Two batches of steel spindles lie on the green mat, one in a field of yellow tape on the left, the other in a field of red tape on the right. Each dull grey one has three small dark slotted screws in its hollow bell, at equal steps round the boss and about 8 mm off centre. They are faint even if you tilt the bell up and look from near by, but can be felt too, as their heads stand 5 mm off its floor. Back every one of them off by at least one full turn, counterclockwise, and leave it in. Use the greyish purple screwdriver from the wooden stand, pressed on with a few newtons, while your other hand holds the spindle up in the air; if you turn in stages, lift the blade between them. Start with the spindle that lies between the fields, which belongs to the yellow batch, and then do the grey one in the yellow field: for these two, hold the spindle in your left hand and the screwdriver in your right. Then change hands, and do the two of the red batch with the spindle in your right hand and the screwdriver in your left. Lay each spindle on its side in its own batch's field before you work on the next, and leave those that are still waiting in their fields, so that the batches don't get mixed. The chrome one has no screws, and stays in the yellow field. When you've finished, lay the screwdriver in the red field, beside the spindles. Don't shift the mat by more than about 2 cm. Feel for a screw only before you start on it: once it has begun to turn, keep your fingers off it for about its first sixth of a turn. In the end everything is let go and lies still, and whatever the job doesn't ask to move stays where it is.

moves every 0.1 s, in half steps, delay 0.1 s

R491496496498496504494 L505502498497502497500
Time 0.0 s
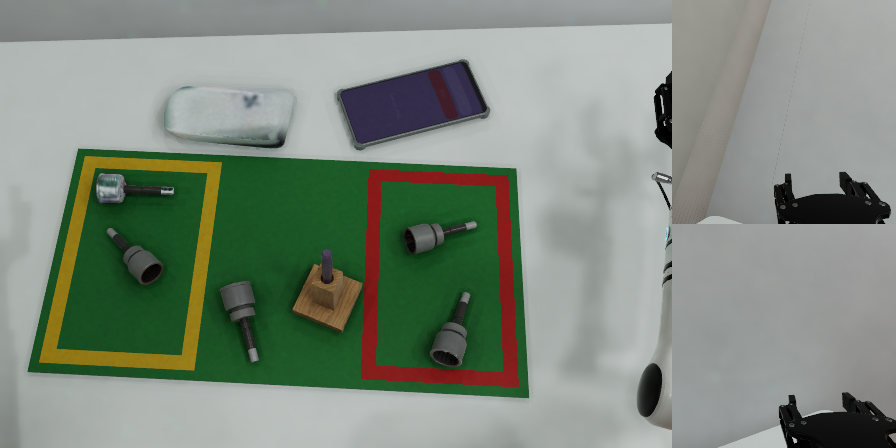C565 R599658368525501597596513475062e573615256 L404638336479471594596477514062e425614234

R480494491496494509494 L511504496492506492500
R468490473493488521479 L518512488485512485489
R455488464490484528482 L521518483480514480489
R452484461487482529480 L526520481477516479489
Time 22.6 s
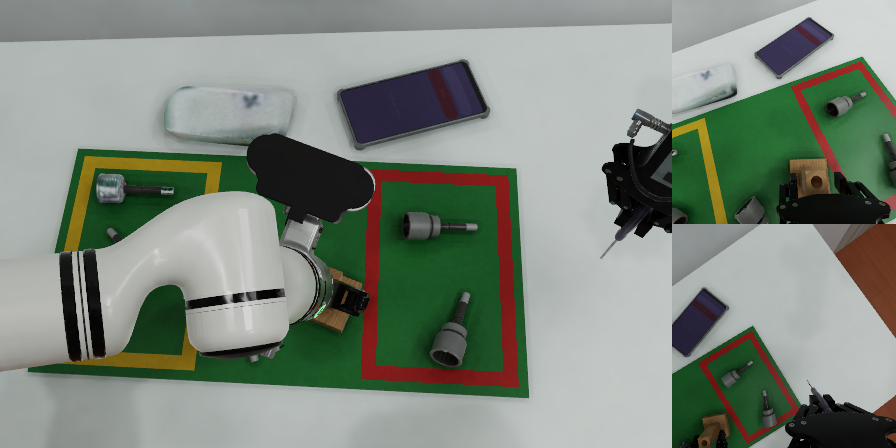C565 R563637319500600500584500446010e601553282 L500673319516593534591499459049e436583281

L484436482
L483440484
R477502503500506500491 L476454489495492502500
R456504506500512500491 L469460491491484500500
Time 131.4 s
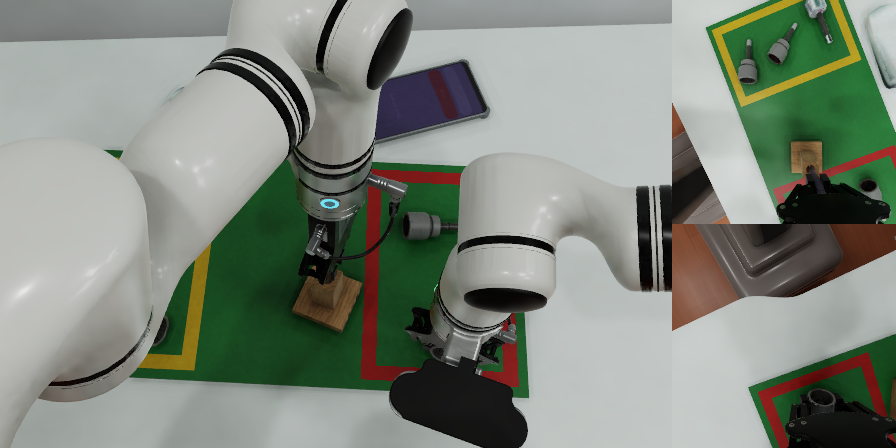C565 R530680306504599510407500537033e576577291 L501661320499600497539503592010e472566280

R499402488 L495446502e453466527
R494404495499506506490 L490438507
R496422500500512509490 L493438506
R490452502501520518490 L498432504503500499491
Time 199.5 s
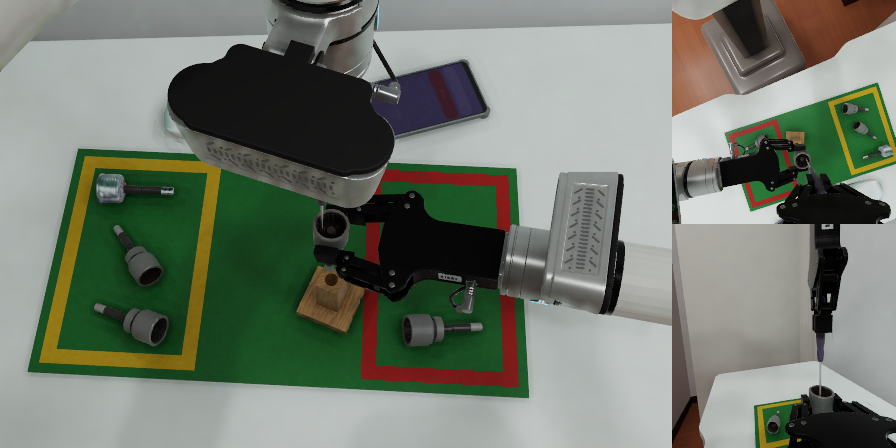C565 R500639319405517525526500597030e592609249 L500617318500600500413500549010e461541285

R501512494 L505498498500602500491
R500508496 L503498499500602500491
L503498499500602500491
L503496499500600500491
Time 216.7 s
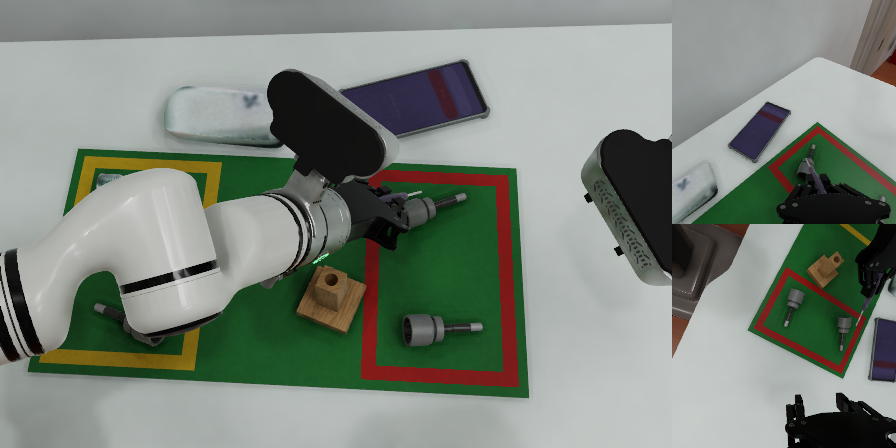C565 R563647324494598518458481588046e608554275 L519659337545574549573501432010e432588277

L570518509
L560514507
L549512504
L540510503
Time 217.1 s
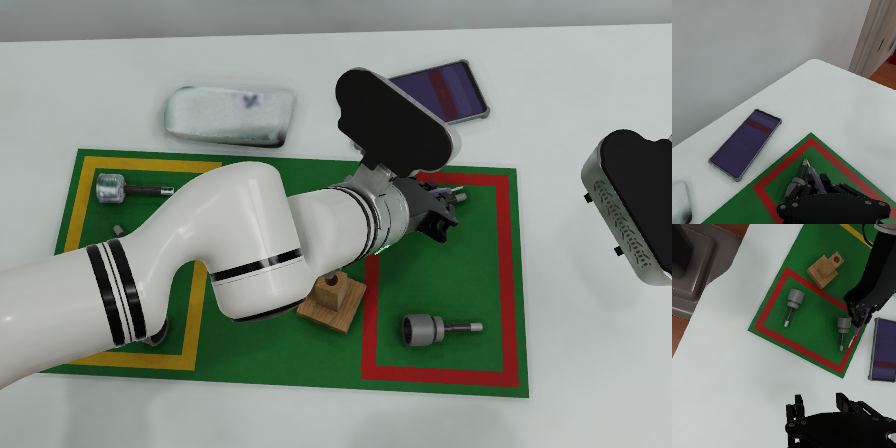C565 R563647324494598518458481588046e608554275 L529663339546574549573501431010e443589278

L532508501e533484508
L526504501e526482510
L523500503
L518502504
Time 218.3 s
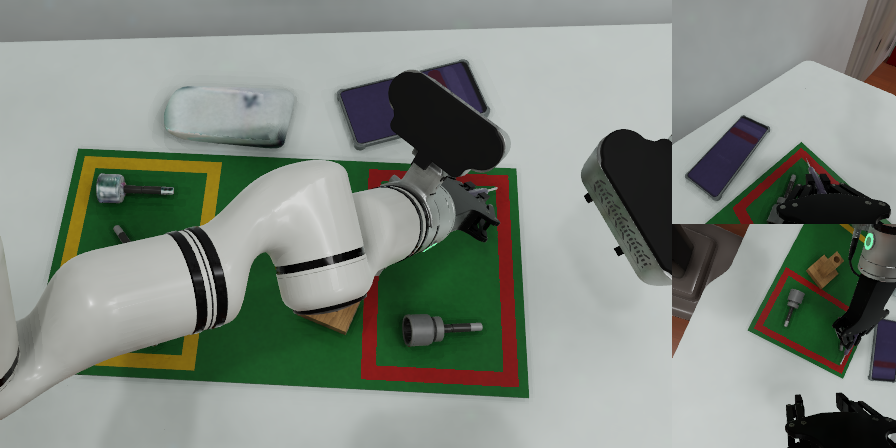C565 R563647324494598518458481588046e608554275 L537665341546574549572500431010e453585279

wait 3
L496514494
L490528489
L483534479
L480530476
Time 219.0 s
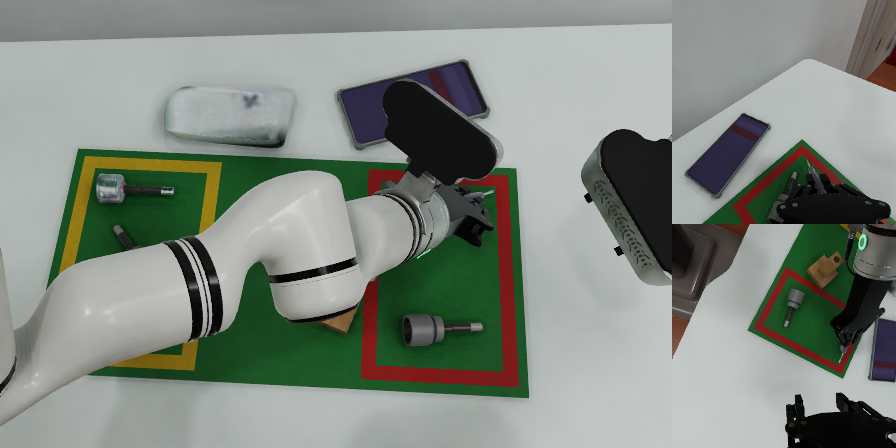C565 R563647324494598518458481588046e608554275 L536669340546574549572501431010e452587278

L478528475
L475528478e480510495
L473534477e482508496
L474532480
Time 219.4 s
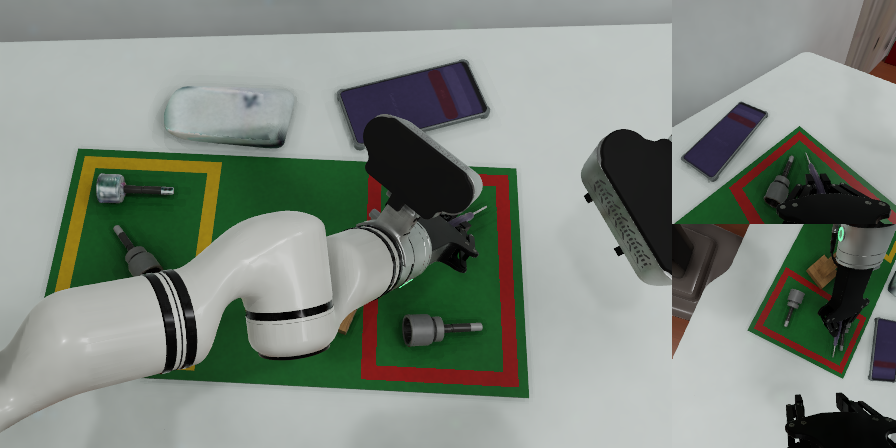C565 R563647324494598518458481588046e608554275 L532673335547573549572500430011e448591277

L478532481
L481530485
L484526486
L486524487
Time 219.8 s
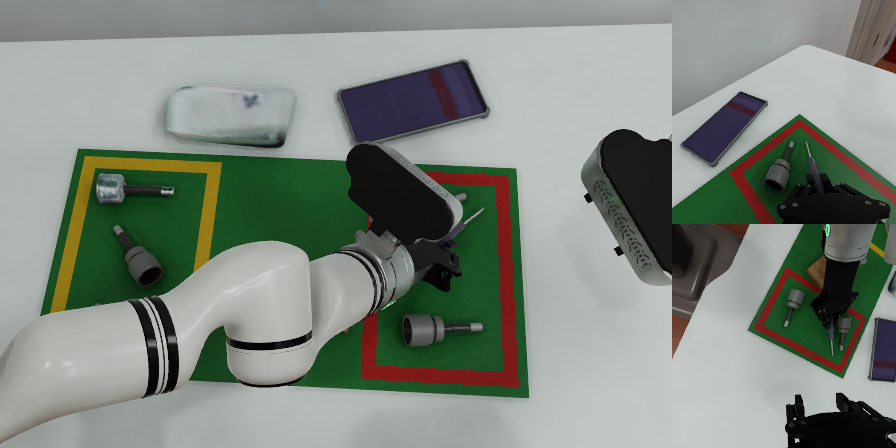C565 R563647324494598518458481588046e608554275 L530678332547573549572500430011e446593275

L490522489
L491522490e501502498
L492516492e504498502
L494512495
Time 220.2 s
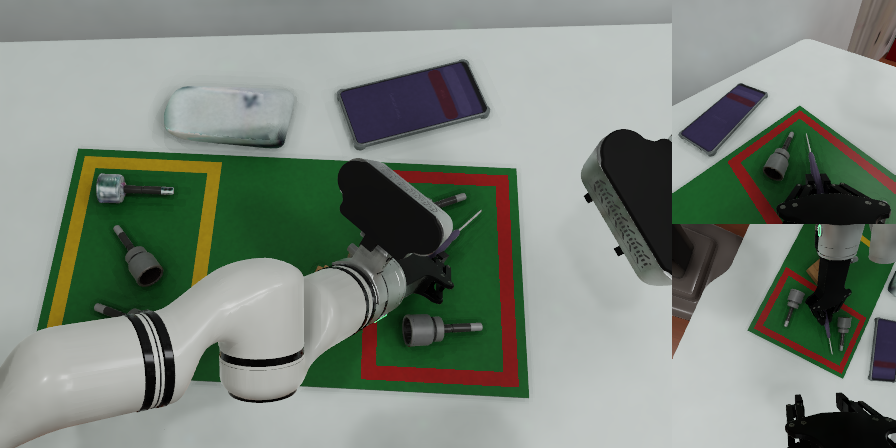C565 R563647324494598518458481588046e608554275 L528681331547574549572500431010e445594274

L493512497
L493512497
L495510496497498501515
L495508496497498501515
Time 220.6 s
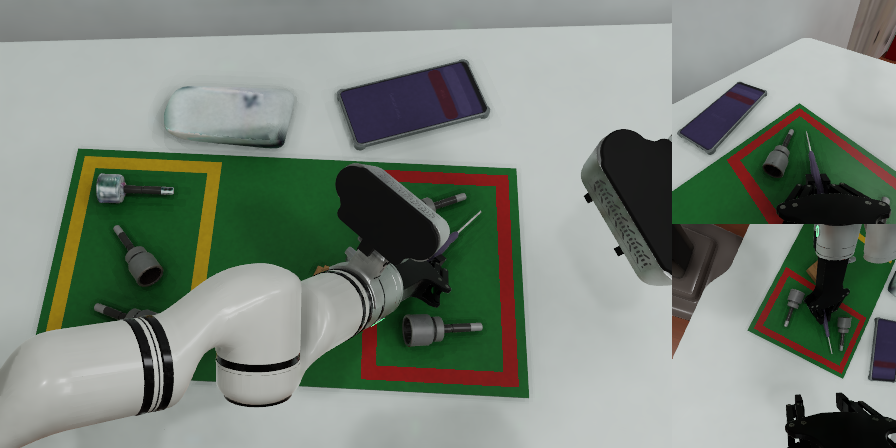C565 R563647324494598518458481588046e608554275 L528682331547574549572500431011e445595274

L496504498499498502512
hold
hold
L503500497
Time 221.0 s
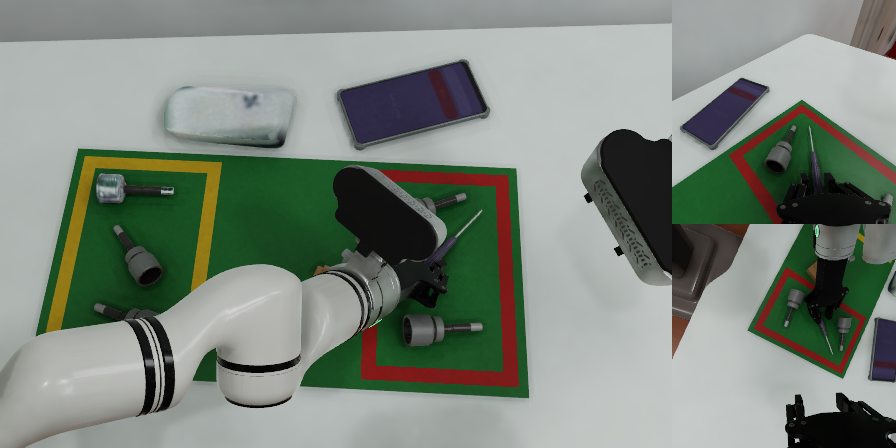C565 R563647324494598518458481588046e608554275 L527683331546574549573500431023e445595274

hold
hold
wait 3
L497486497
L494472495
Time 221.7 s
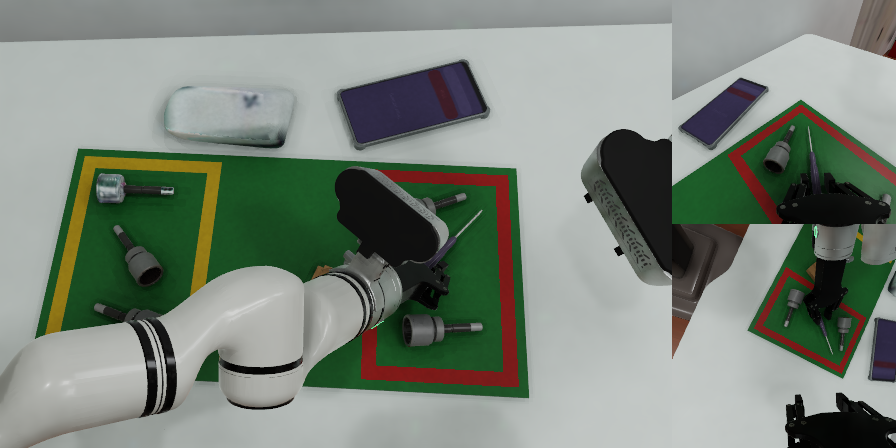C565 R563647324494598518458481588046e608554275 L528682329546574548573500431023e444594274

L486452496
L478438495
L474418489
L467408485
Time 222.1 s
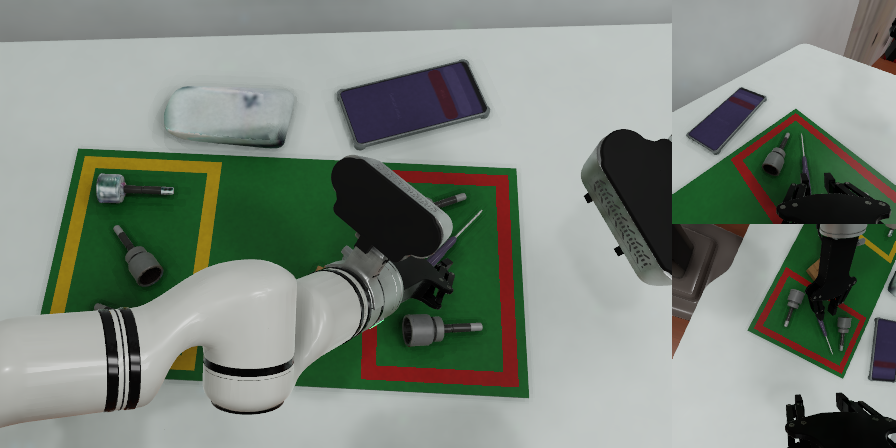C565 R563647324494598518458481588046e608554275 L526669326547574548572499431023e438589277

L462400483
L459394479
L463414484
L470436489
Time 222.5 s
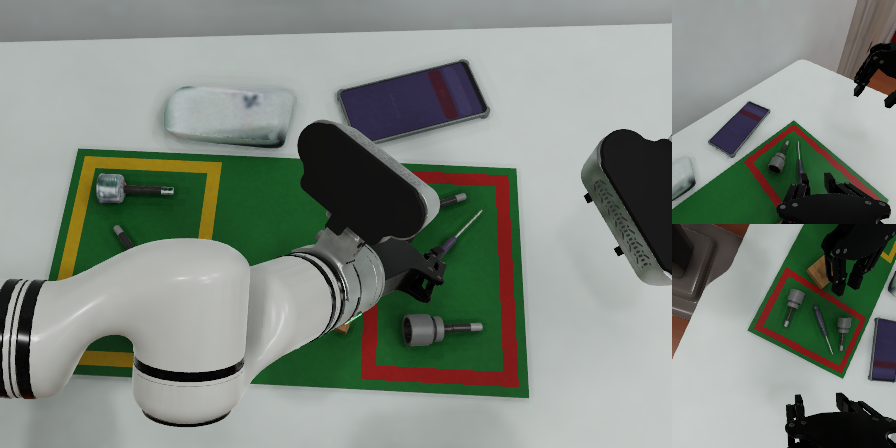C565 R563647324494598518458481588046e608554275 L521649321547574548572499431023e430580281

L480470495
L492490503
L495502502
L497502501
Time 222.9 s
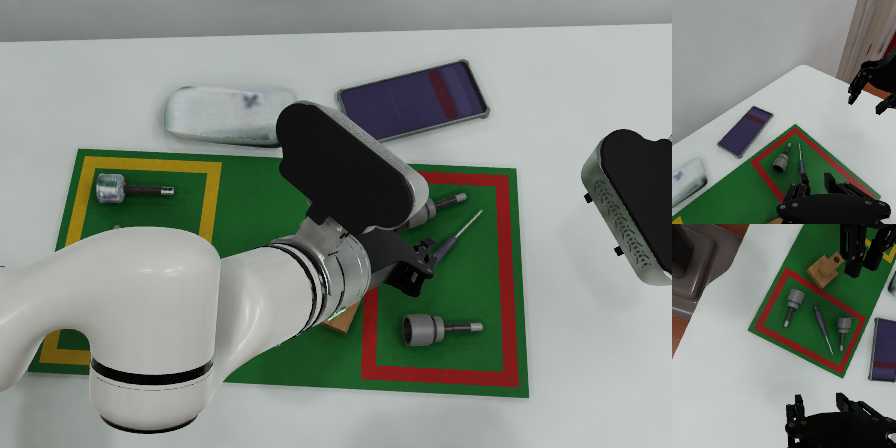C565 R563647324494598518458481588046e608554275 L519645320546574549572500431023e428577282

L497502501
L497502501
L497502501
hold
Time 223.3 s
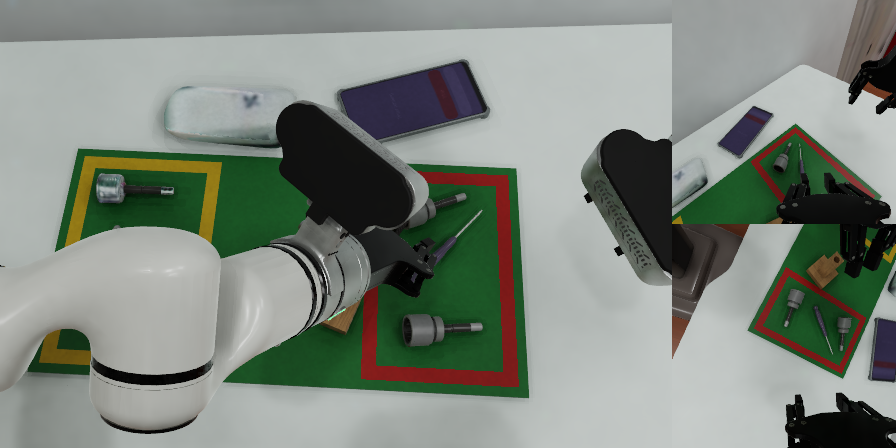C565 R563647324494598518458481588046e608554275 L518645320546574549573500431023e428576282

hold
hold
hold
hold
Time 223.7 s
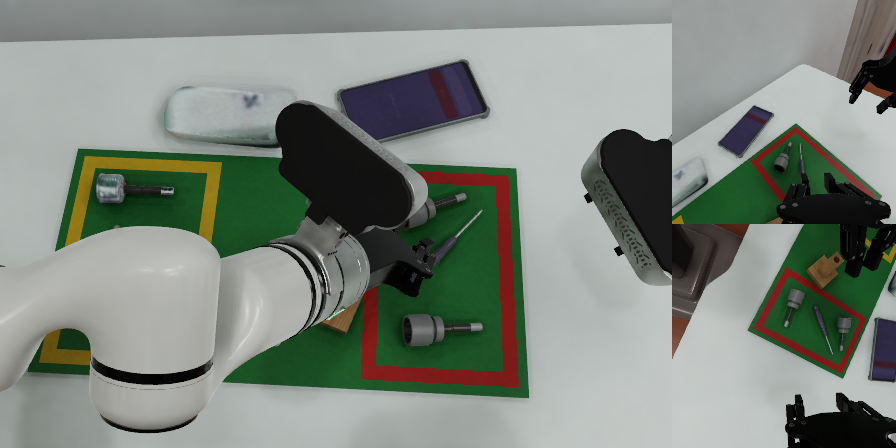C565 R563647324494598518458481588046e608554275 L518645320546574549573500431023e428576282

hold
hold
hold
hold
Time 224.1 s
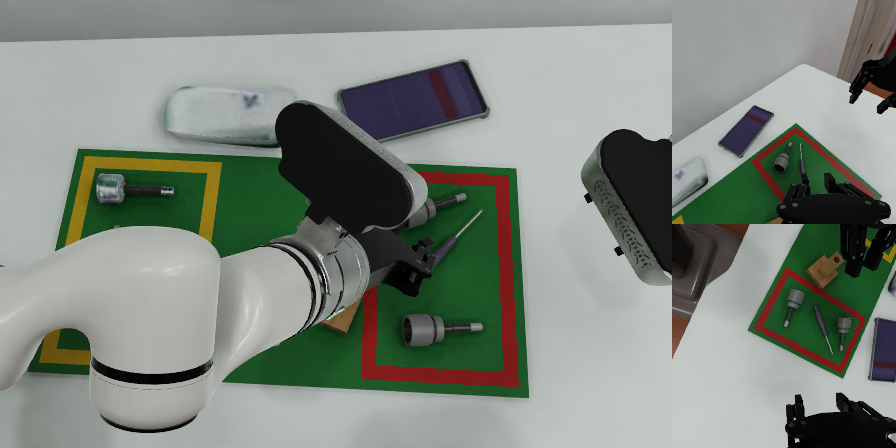C565 R563647324494598518458481588046e608554275 L518645320546574549573500431023e428576282

done
